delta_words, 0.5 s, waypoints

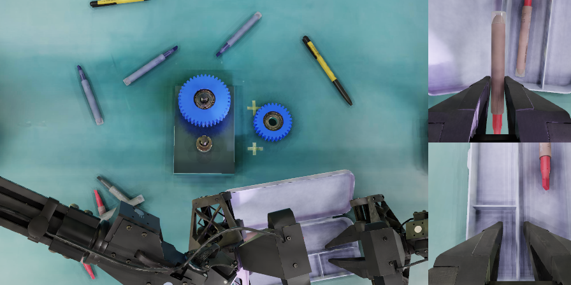R 210 787 -15, -67 73 -13, -19 1 98, 16. L 53 710 6, 36 91 21, 23 14 -96, 10. Camera 804, 2 98 21, 100 -2 0

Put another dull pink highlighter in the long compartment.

R down 3 away 4 cw 1 tipright 1 close 1 L right 61 down 12 away 6 tipaway 2 cw 4 tipleft 1 close 10
